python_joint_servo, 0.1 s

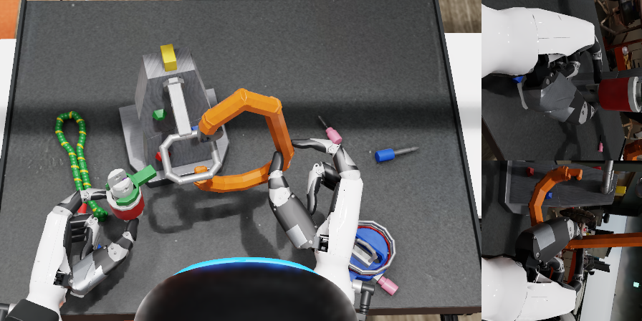R joints 8 -4 25 -5 -14 -21 -40, 313 -55 216, 74 61 26, 58 -79 20, 14, tips 5 86 180, -5 118 177, -14 82 116, -32 84 115, -51 89 116. L joints 13 42 -24 2 -27 -31 13, 277 122 125, 55 -83 6, -83 -55 4, 28, tips -3 -79 182, -12 -124 179, -21 -81 116, -38 -83 114, -56 -87 113. Camera 2 17 861, 42 -3 -91, -1 -100 3
right.servo_j([0.133, -0.069, 0.436, -0.083, -0.251, -0.364, -0.704])
right.gripper.move(0.014)
right.move_thumb(0.005, 0.086, 0.180)
right.move_index(-0.005, 0.118, 0.177)
right.move_middle(-0.014, 0.082, 0.116)
right.move_ring(-0.032, 0.084, 0.115)
right.move_little(-0.051, 0.089, 0.116)
left.servo_j([0.228, 0.733, -0.413, 0.039, -0.467, -0.543, 0.227])
left.gripper.move(0.028)
left.move_thumb(-0.003, -0.079, 0.182)
left.move_index(-0.012, -0.124, 0.179)
left.move_middle(-0.021, -0.081, 0.116)
left.move_ring(-0.038, -0.083, 0.114)
left.move_little(-0.056, -0.087, 0.113)

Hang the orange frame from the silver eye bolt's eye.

right.servo_j([0.124, -0.046, 0.471, -0.070, -0.288, -0.351, -0.738])
right.gripper.move(0.000)
right.move_index(-0.005, 0.118, 0.178)
left.gripper.move(0.000)
left.move_index(-0.012, -0.123, 0.179)
